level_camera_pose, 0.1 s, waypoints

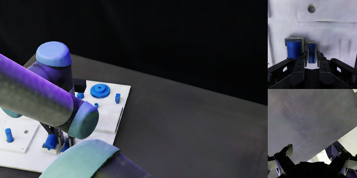R 316 601 571, -1 100 -1, 47 0 -88, 85. L -183 871 794, 0 100 0, 98 0 -19, 21. Camera 911, 0 66 76, 100 0 0
R579650393499600499547500412085 L454718449500600500598500481021

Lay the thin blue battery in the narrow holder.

L455716450500600500598500482019
